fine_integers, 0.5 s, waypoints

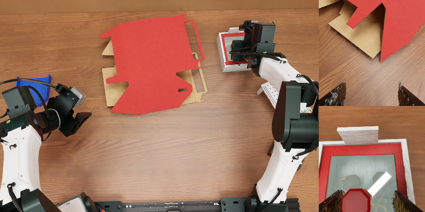R 549 -269 61, 68 5 -74, 4 -100 -4, 46. L 297 261 142, 49 -50 -71, -70 -72 2, 54. Camera 29 36 910, 33 -1 -94, -3 -100 0
54910,-26862,6104,-28817,-303,-11226,4603,29721,26113,14221,24673,-9898,9998,5354

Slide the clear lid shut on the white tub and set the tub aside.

55843,-27470,11758,-28910,-350,-11781,4642,29727,26134,14245,24670,-9950,10014,5300
